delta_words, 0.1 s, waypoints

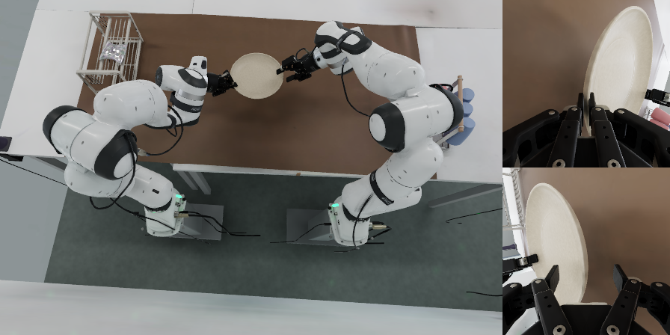R 135 1043 729, -76 65 -2, 65 76 1, 71. L -71 1043 683, 68 65 33, 58 -76 29, 8. Camera 1168, 0 95 30, 100 0 0

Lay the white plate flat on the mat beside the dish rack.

R right 49 up 30 near 1 tipaway 0 open 1 L right 1 ccw 1 close 8
